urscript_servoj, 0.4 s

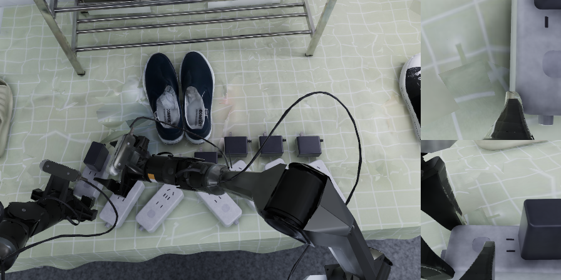R joints 55 126 -74 -29 -27 21, 288 208 70, 33 85 -42, 93 -37 0, 83. L joints 11 70 -16 -50 22 76, 222 278 34, 43 -18 -88, -40 -92 -1, 50. Camera -3 -6 854, 39 -2 -92, -7 -100 0
servoj([0.9567, 2.1966, -1.2984, -0.5054, -0.4639, 0.3697]) # right
rq_move(46) # right
servoj([0.1842, 1.2274, -0.2841, -0.8778, 0.3782, 1.3194]) # left
rq_move(128) # left

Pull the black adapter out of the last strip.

servoj([0.9564, 2.2567, -1.3724, -0.4897, -0.4730, 0.3699]) # right
rq_move(44) # right
servoj([0.1842, 1.2269, -0.2840, -0.8772, 0.3791, 1.3168]) # left
rq_move(133) # left
